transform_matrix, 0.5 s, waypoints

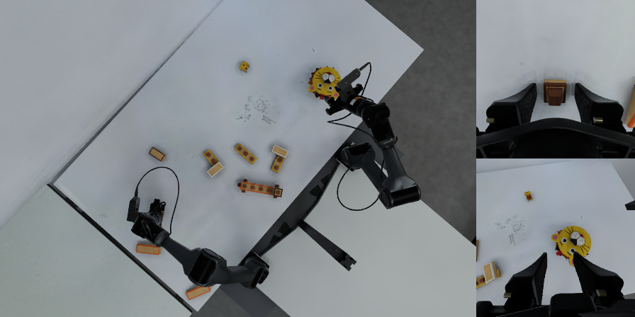R 222 -374 170, 57 -10 -82, -17 -99 0, 47. L 407 391 19, -1 0 -100, -55 83 0, 55. Camera 284 52 1340, 3 -3 -100, -75 -66 0
right matrix: 0.807 -0.167 0.567 0.222 -0.137 -0.986 -0.096 -0.374 0.575 -0.001 -0.818 0.170; gripper: 0.047
left matrix: -0.834 -0.551 -0.007 0.407 -0.551 0.834 -0.002 0.391 0.007 0.002 -1.000 0.019; gripper: 0.055

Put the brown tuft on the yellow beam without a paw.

right matrix: 0.807 -0.168 0.566 0.222 -0.137 -0.986 -0.096 -0.374 0.574 0.000 -0.819 0.170; gripper: 0.048
left matrix: -0.833 -0.553 -0.005 0.408 -0.553 0.833 -0.006 0.391 0.007 -0.002 -1.000 0.015; gripper: 0.057
